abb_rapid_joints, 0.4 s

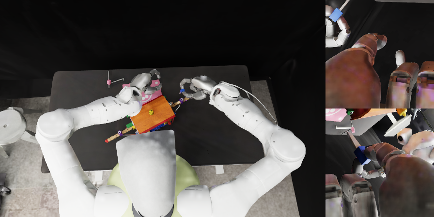R joints 94 -59 -20 91 -64 -3 18, 493 -143 233, -2 74 -67, -98 -14 -12, 11, tips -37 -83 195, -35 -100 194, -20 -74 103, 1 -77 96, 20 -84 87. L joints 101 -30 -30 92 -47 -34 -20, 551 -35 229, 27 -71 -65, 96 27 10, 26, tips -45 75 198, -42 109 198, -20 74 102, 0 76 96, 18 82 86. Camera 58 -20 1217, 33 -2 -94, -3 -100 1
T_ROB_R: MoveAbsJ [94.0,-59.5,-20.3,91.1,-64.2,-2.6,18.4], vmax, fine, tool0;
T_ROB_R: g_MoveTo 10.7;
T_ROB_R: Set_thumb [-37.4,-83.5,194.9];
T_ROB_R: Set_index [-35.1,-99.8,194.0];
T_ROB_R: Set_middle [-19.8,-74.3,102.7];
T_ROB_R: Set_ring [0.9,-77.1,96.3];
T_ROB_R: Set_little [20.2,-84.1,86.8];
T_ROB_L: MoveAbsJ [100.8,-30.1,-30.2,92.3,-46.6,-33.8,-19.7], vmax, fine, tool0;
T_ROB_L: g_MoveTo 25.8;
T_ROB_L: Set_thumb [-44.8,75.2,198.5];
T_ROB_L: Set_index [-42.1,108.6,198.0];
T_ROB_L: Set_middle [-19.7,73.8,101.6];
T_ROB_L: Set_ring [0.2,75.7,96.3];
T_ROB_L: Set_little [17.6,81.8,86.1];

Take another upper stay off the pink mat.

T_ROB_R: MoveAbsJ [95.5,-57.7,-20.9,91.3,-66.6,0.4,17.9], vmax, fine, tool0;
T_ROB_R: g_MoveTo 0.0;
T_ROB_R: Set_middle [-19.7,-74.1,102.8];
T_ROB_L: MoveAbsJ [101.8,-32.0,-32.8,93.1,-44.6,-36.5,-19.1], vmax, fine, tool0;
T_ROB_L: g_MoveTo 28.3;
T_ROB_L: Set_thumb [-44.7,75.4,198.4];
T_ROB_L: Set_index [-42.0,108.4,198.0];
T_ROB_L: Set_middle [-19.6,73.7,101.6];
